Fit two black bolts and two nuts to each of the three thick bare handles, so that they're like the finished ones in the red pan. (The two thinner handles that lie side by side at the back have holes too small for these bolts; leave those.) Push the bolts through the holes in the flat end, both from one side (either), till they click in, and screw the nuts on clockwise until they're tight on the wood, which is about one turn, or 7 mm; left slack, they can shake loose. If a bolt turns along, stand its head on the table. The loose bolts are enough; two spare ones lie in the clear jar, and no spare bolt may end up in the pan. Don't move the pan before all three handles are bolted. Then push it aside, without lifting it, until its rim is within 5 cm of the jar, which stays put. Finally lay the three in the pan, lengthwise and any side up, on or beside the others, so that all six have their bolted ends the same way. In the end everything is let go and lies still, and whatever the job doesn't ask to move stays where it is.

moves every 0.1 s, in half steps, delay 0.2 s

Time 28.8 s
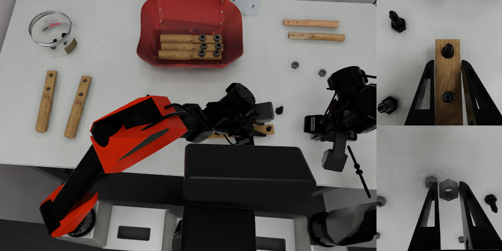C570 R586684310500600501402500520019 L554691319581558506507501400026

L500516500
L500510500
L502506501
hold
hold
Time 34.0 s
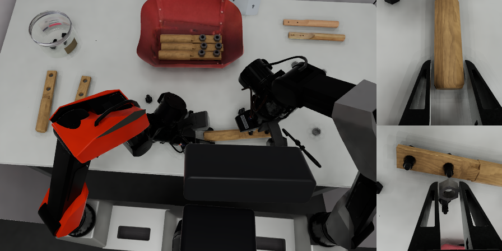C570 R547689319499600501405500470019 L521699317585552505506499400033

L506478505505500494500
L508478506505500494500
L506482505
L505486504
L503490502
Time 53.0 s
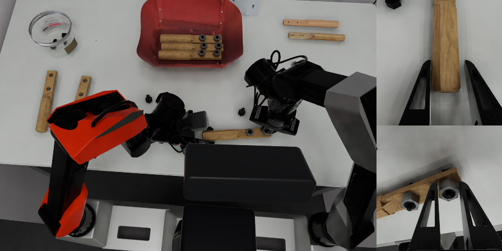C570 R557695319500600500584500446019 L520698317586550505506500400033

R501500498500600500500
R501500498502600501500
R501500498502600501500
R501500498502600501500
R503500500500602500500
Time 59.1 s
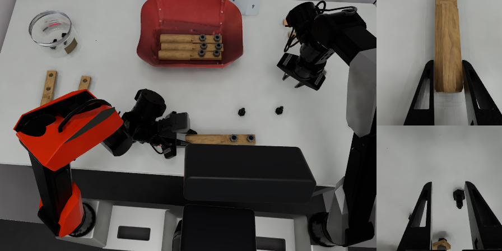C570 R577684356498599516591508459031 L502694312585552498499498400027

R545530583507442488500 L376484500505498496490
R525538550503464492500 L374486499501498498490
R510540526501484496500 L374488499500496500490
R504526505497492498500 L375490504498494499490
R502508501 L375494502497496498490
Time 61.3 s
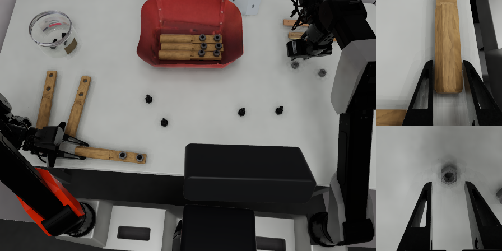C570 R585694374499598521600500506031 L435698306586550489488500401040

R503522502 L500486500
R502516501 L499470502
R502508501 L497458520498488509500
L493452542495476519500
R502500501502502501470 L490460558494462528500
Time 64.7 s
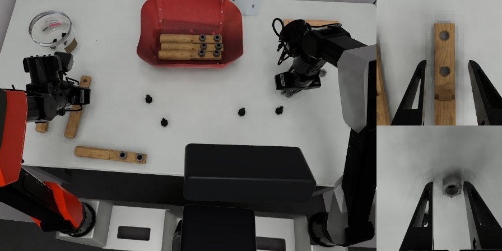C570 R577699349500600503600500505028 L427690350510576564599501484042

R501504498497500500472
R502500501499500502472
R502498501500500500483
R501500498500500500483
R501500498499500502482
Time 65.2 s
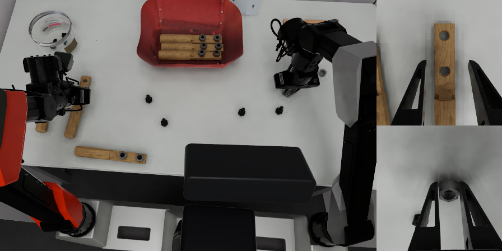C570 R577700350500600501600500505019 L427690350510576564599501484042

hold
hold
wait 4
L500518503
L499538507
L499548504
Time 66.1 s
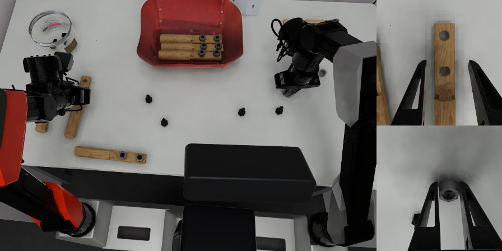C570 R578700350500600500600500505019 L427690351509575565599501484042

L499546502494500498500
L500532500
L500522500
L500512500
L500506500
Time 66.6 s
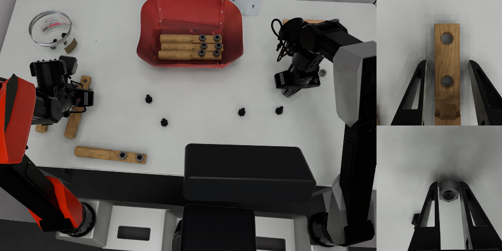C570 R578700350500600500600500505019 L427698353510576564599501484042

R500488500 L500504497498498499460
R500476500 L500502497498498499460
R499460494501464498490 L501502498500500500473
R500450487503428500490 L500502500500500500475
R501450473503410500490 L501472498499504502475
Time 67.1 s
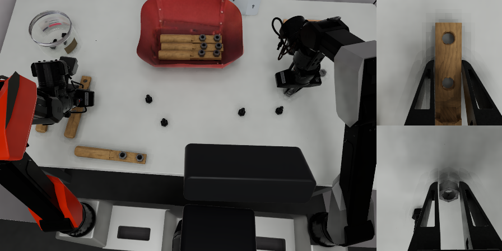C570 R578697349500600499599500516019 L427698353510576564599500485026

R502456458503402500490 L501444498497510500475
R503466447502400501490 L539426492500524500490
R503472444502400501490 L574418489504536501490
R503476441504400501490 L612446476504546501490
R503480441504400501490 L628470472506546499490
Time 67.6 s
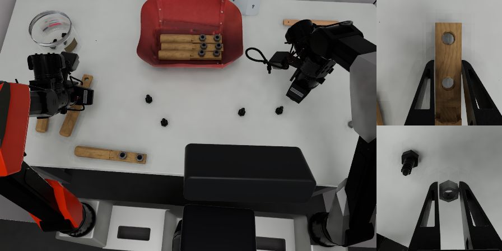C570 R579689339500600498547501588019 L434690349518580557596499471026

R505482438503400500490 L635486466504548498490
R505484441502400501490 L635494463504548498490
R505486441503400502490 L610502469504540498490
R505486441503400502490 L585510475502530497490
R505486441503400500490 L548522487501520498490
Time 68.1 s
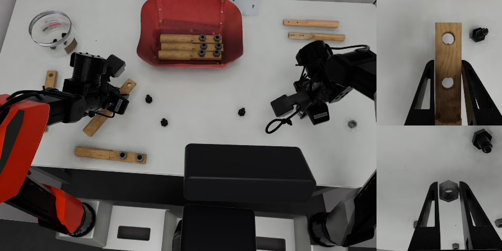C570 R580686326501600499453501588019 L464686343539577550578500438026

R506486444504402501490 L526532492500516500490
R505488451503418502490 L508528496499508502490
R507490458502432501490 L502522497
R505494471502454501490 L503510500
R503496480500472500490
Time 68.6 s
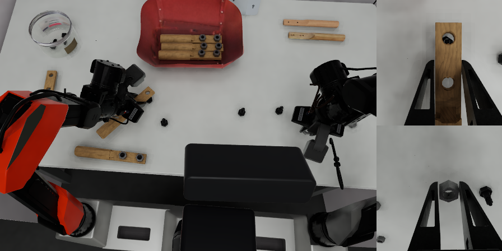C570 R581684313500600500402500522019 L470691341545577546571500430026

R501498488500486500490
R501500496
hold
hold
hold
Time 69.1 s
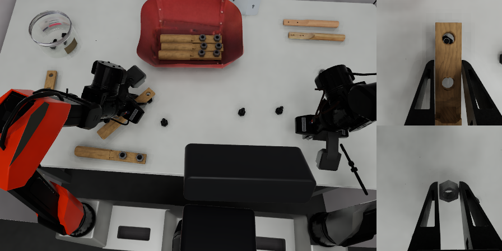C570 R581683311500600500401500510019 L471692341545577546571500430026

L498500499
L498502499502500497490
hold
L496502499
hold
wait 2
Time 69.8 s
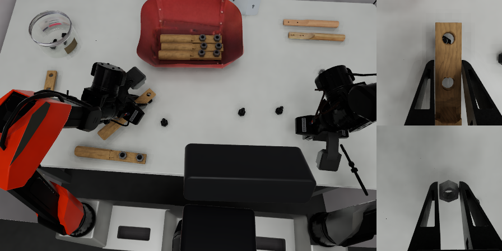C570 R581683311500600500401500510019 L471692340546576546571500429026

hold
hold
hold
hold
L499502502503498500490
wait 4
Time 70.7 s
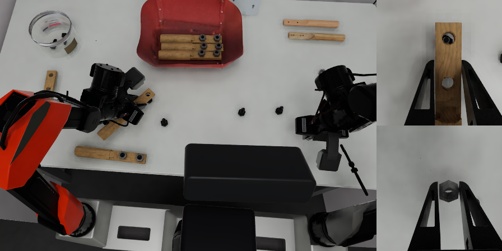C570 R581683311500600500401500510019 L470692340546575547571500430026

hold
L500502503
L500506503
L500508500
L498516499
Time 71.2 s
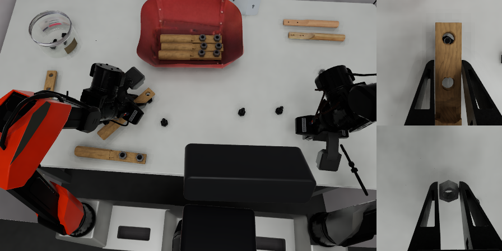C570 R581683311500600500401500510019 L470692341546575548571501430026

L498518499
L498520499
L498520499
L500514500
L500508500
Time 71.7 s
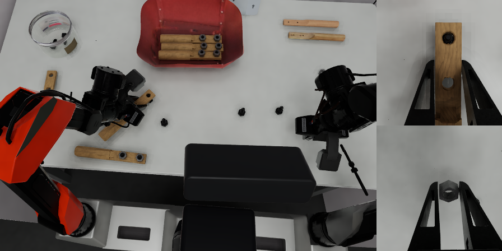C570 R581683311500600500401500510019 L471695341546575548571501430026

hold
hold
hold
L500508500
L500514500
L498518499
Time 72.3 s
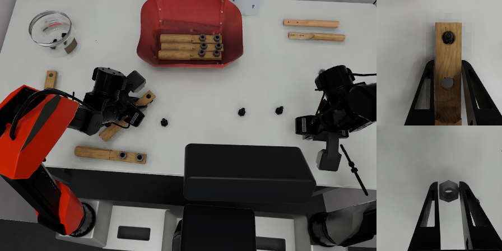C570 R581683311500600500401500510019 L471696341546575548571501430026

L498518499
L498514496
L498510496
L498486496496502502490
L499464494496504502490
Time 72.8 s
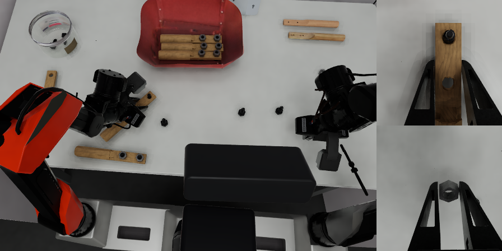C570 R581683311500600500401500510019 L471698341546574549571501430026

L525446481497514500490
L554428476504522498490
L582440462505528496490
L592462453505530496490
L576490458501526498490
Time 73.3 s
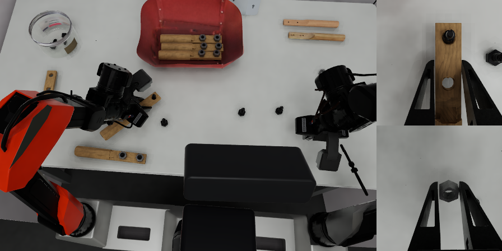C570 R581683311500600500401500510019 L479689336550576541562500422026

L557508466500520500490
L532520482500512500490
L516526489500510500490
L503524492
L501518496
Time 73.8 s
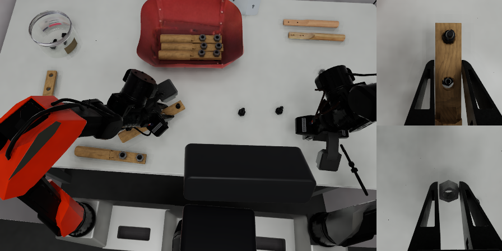C570 R581683311500600500401500510019 L491689330557575534550502414026

L501508498
L501504498
hold
hold
hold
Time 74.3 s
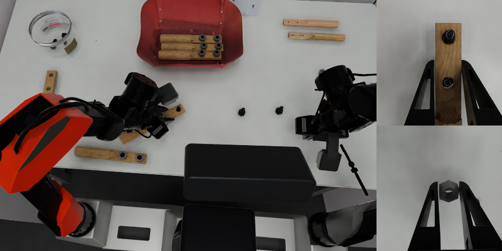C570 R581683311500600500401500510019 L491691330557575534550501413026

hold
L500500500
L498502499501500498490
hold
hold
hold
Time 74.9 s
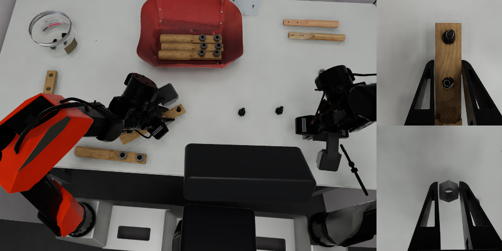C570 R581683311500600500401500510019 L491692329557575533549501413026

hold
hold
L499502502502500497490
hold
hold
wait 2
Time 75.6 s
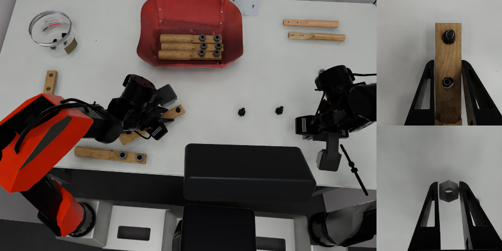C570 R581683311500600500401500510019 L490692330558574534550501413026

hold
L500502500
L500506500
L500508500
L500514500
L500518500
L500520500
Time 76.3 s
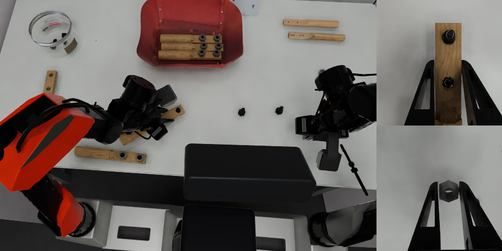C570 R581683311500600500401500510019 L491693330558573535549502413026

L498520499
L498512499
L498506499
hold
hold
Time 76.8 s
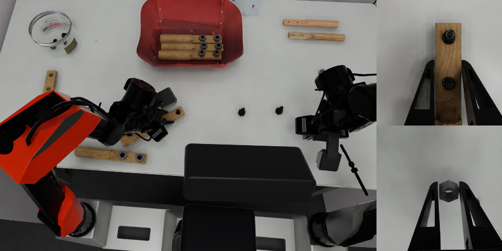C570 R581683311500600500401500510019 L490696330558574534549501413026

L500508500
L500514500
L500520497
L500520497
L500516497
L500512497
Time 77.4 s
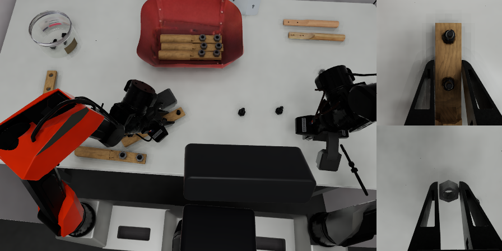C570 R581683311500600500401500510019 L491698330559573535549502413026

L505482494496504505490
L510454490496508505490
L558448474498522503490
L611446467503534500490
L640470457501542498490
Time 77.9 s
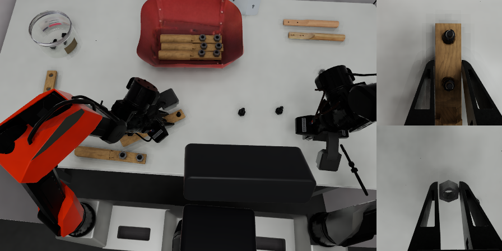C570 R581683311500600500401500510019 L494694328558576529544500410026

L641498452499542502490
L636516449498542503490
L637522447498542503490
L616528455497534500490
L595532462497528500490
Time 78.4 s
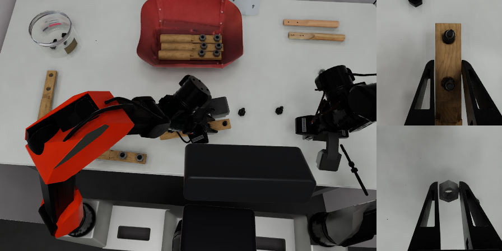C570 R581683311500600500401500510019 L527688318567574509511502401026

L558540474498520503490
L538542484499514502490
L515538491498508503490
L506528495
L504512498
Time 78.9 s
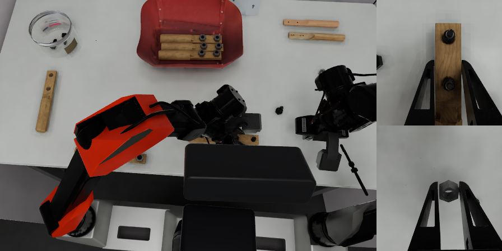C570 R581683311500600500401500510019 L541696313566575497495501400026

L504504498
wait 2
L501498496
L501498498
L501498498
hold
R477496500500492500490 L501500498500500500519
R453490502500484500490 L501498498501500498519
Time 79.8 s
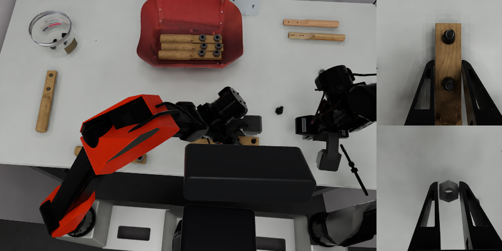C570 R581683311500600500401500510019 L541698313566575497494501400026

R418488505500472500490 L480492500500500500515
R395490508500466500490 L458486503
R384496506498462499490 L410488509501498498500
R385502505498462499490 L374492516501498496500
R385510505498462499490 L355492517499496479500
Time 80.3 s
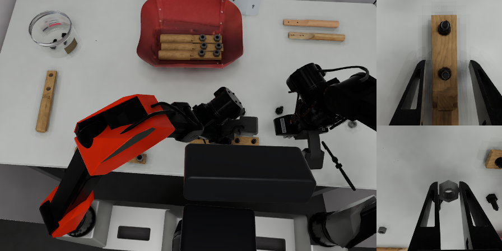C570 R562680311499600501401499488019 L534697312567574495492501400044

R385514505500462497490 L357486518498494460500
R412528503498470496490 L371492516497492465500
R438542502497476498490 L394496516498490473500
R470542502497484498490 L429498513499494482500
R489536501500490497490 L449502511499494489500
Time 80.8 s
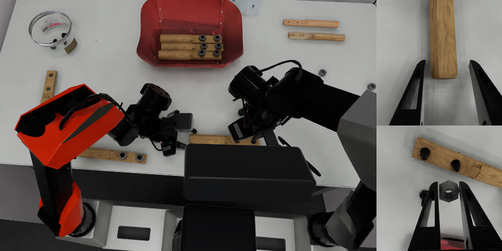C570 R539684312499600501408500461019 L504696314583555493492500400044

R498526499 L472502506499496494500
R500518497 L486502505
R500510500 L496500502
R500508500
R500504500
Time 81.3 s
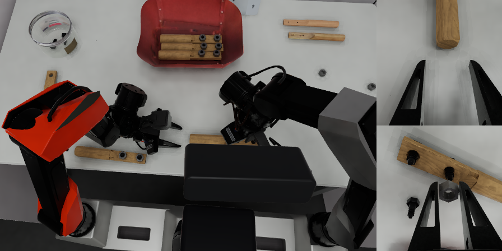C570 R537689313500600501409500458019 L498696315586550495494500400044

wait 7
R497508498
R495514496499498502490
R497518498
R500518500
R500516500
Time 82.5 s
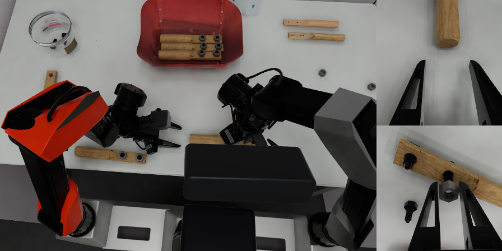C570 R537691312500600501410500457019 L498696315586550495494500400044

R501516498
R500512500500552500490
R500506500500602500490
R500504497500614500490
R501504498500614500490
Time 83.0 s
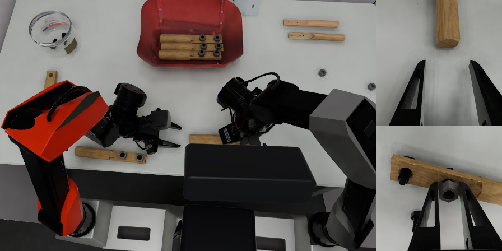C570 R537694312499600501400499494019 L498696315586550495494500400044

R501504498498616499490
R500504500498616499490
R500504500498614499490
R498504499500614497490
R500504497498614499490
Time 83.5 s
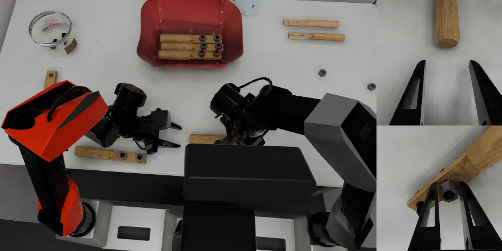C570 R537694312498600501450498587019 L498696315586550495494500400044

R498504499498614499490
R500504500498616499490
R499504502497614500490
R499504502497614500490
R499504502497616500490
